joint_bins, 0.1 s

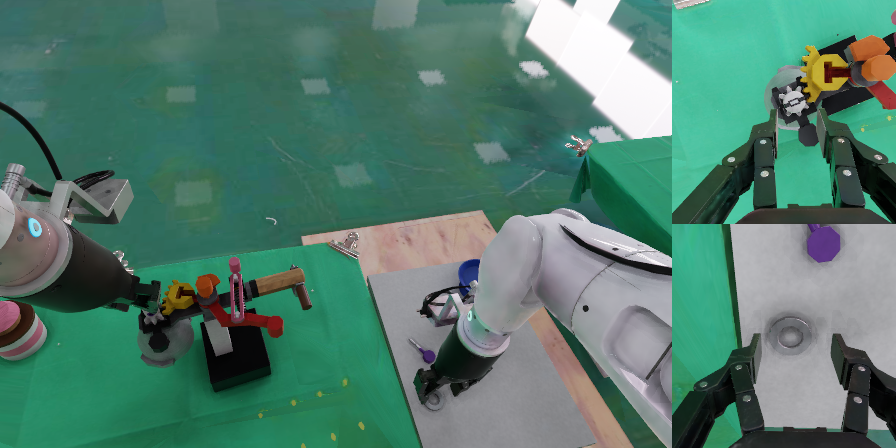R joints 88 -66 -76 25 76 69 -91, 420 -332 26, -1 0 -100, 2 -100 0, 58. L joints -119 70 97 -77 -80 -71 44, 535 112 268, 34 -8 -94, -23 -97 0, 32. Camera 220 -48 763, 63 -19 -75, -20 -98 7

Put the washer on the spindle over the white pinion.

127 123 133 116 127 125 120 153 128 128 128 128 128 128 128 86
